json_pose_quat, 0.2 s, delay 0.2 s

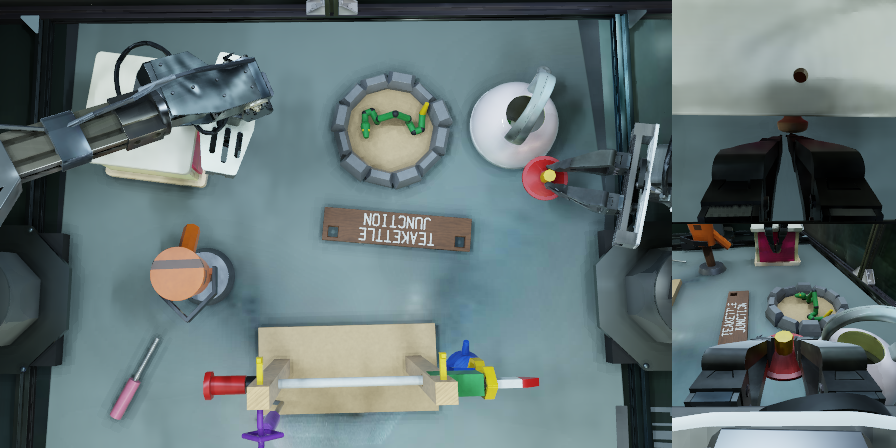R 151 -289 111, 21 93 -31, 98 -22 1, 15. L 222 151 61, 3 33 -94, 99 -13 -1, 2. Camera 2 -8 858, 12 0 -99, -1 -100 0
{"right": {"position": [0.151, -0.289, 0.111], "rotation": [0.367, -0.628, -0.508, -0.462], "gripper": 0.015}, "left": {"position": [0.222, 0.151, 0.061], "rotation": [0.116, -0.740, -0.650, -0.124], "gripper": 0.002}}

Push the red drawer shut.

{"right": {"position": [0.184, -0.329, 0.110], "rotation": [0.350, -0.653, -0.466, -0.485], "gripper": 0.000}, "left": {"position": [0.222, 0.154, 0.063], "rotation": [0.116, -0.742, -0.649, -0.124], "gripper": 0.001}}
